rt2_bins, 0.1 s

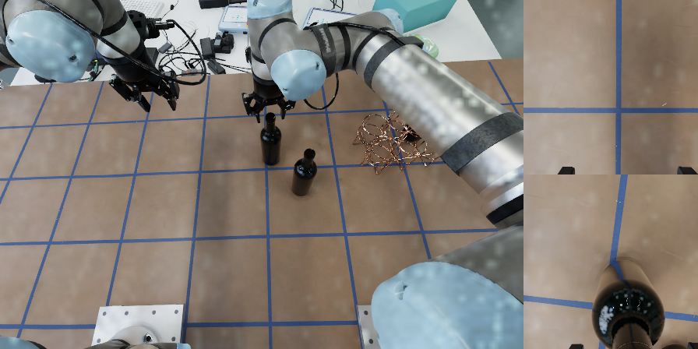R 602 -19 237, 0 0 -100, 14 -99 0, 64. L 578 251 326, 0 0 -100, 1 -100 0, 63. Camera 176 -16 792, 41 4 -91, -1 -100 -5

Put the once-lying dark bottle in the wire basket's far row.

0 128 128 128 128 128 128 70 128 128 128 128 128 128 73
